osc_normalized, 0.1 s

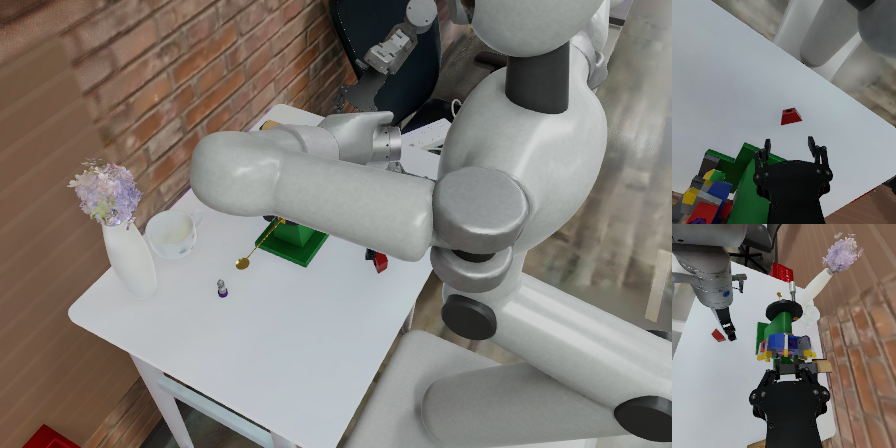R 373 -148 244, 30 70 -65, 91 1 42, 24. L 245 -17 77, 2 -2 -100, -56 83 -3, 69. Camera -76 710 983, 32 -60 -73, -88 -47 0

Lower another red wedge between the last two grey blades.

[0.000, 0.000, 0.000, 0.000, 0.000, 0.000, 0.31, -0.016, -0.003, -0.012, 0.006, 0.003, 0.045, -1.00]
